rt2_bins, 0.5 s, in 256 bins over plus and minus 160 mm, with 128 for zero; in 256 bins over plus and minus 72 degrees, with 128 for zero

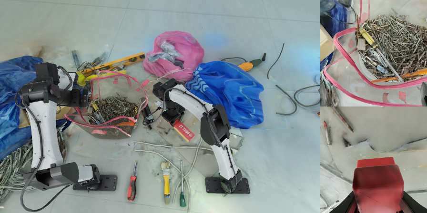R 284 -65 96, -16 -16 -97, 68 -73 1, 38. L 275 358 306, 49 0 -87, 0 -100 1, 98. Camera -151 0 956, 52 1 -85, 2 -100 0

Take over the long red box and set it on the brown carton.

0 114 135 150 133 132 55 255 100 45 95 132 129 100 18
